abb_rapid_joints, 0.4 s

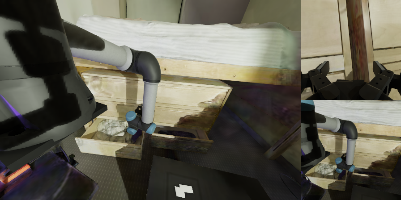R joints -187 16 77 -108 84 188, 663 83 -675, 97 -1 25, 1 -99 -11, 85. Camera -62 -218 -172, 82 31 -48, 39 -92 7
MoveAbsJ [-186.8,16.1,77.3,-107.8,84.2,187.7], vmax, fine, tool0;
g_MoveTo 84.9;

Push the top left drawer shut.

MoveAbsJ [-186.3,18.7,73.6,-109.0,87.2,188.4], vmax, fine, tool0;
g_MoveTo 85.0;
